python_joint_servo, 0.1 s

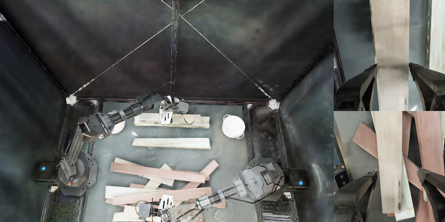R joints 22 29 -16 -8 64 32, -176 37 110, 2 24 -97, 99 -12 -1, 62. L joints 35 33 -19 -7 67 38, 290 14 92, -1 -21 -98, -100 1 1, 50. Camera -190 11 1251, 41 1 -91, 3 -100 0
right.servo_j([0.381, 0.514, -0.279, -0.142, 1.124, 0.552])
right.gripper.move(0.062)
left.servo_j([0.613, 0.581, -0.326, -0.128, 1.163, 0.663])
left.gripper.move(0.050)

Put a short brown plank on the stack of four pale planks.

right.servo_j([0.389, 0.544, -0.333, -0.152, 1.140, 0.565])
right.gripper.move(0.063)
left.servo_j([0.621, 0.588, -0.350, -0.133, 1.159, 0.663])
left.gripper.move(0.037)
